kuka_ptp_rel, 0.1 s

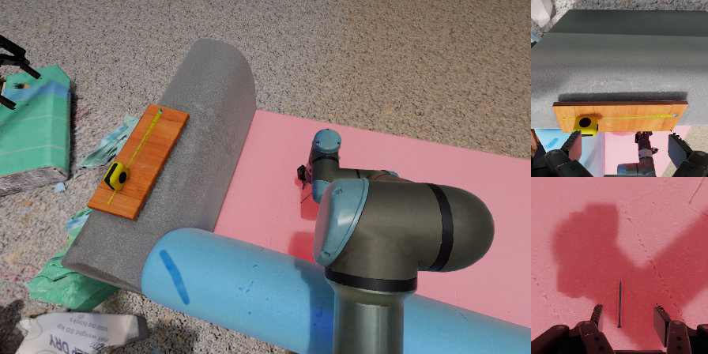R joints 100 -23 76 -144 -90 -137, 687 -44 59, 0 0 -100, -53 -84 0, 55. L joints 122 -55 61 -73 -121 130, 542 636 534, -1 -62 -79, 100 0 -1, 87. Camera 196 6 1024, 46 11 -88, 24 -97 0

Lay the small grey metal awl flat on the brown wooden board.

R: PTP_REL {A1 0.07, A2 0.47, A3 -0.32, A4 -0.14, A5 -0.01, A6 0.08}
R: GRIP(39.6)
L: GRIP(87.2)
